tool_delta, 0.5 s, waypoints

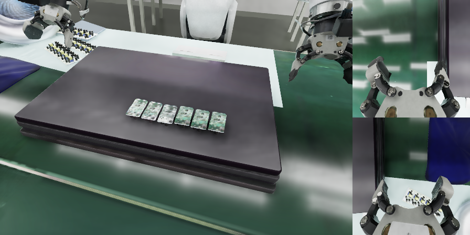R -376 273 599, -26 74 -62, -96 -13 25, 120. L 342 275 409, -9 74 -67, -96 12 26, 119. Camera 364, 1 68 73, 100 -1 0

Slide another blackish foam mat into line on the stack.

R495503492499500500501 L493499491500500500501
